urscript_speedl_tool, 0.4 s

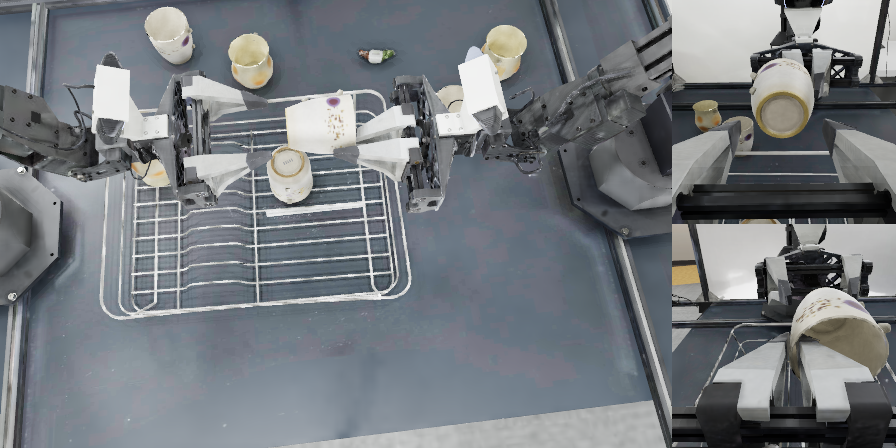R 0 567 286, -99 -5 -10, -10 0 100, 4. L -94 568 307, 99 -4 11, 11 1 -99, 62. Camera 794, -1 94 33, 100 2 0

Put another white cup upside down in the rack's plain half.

speedl(in_tool([-0.001, -0.001, 0.000, 0.00, 0.00, 0.00]), a=5) # right
rq_move(255) # right
speedl(in_tool([-0.010, 0.002, 0.057, -0.04, 0.04, -0.02]), a=5) # left
rq_move(0) # left
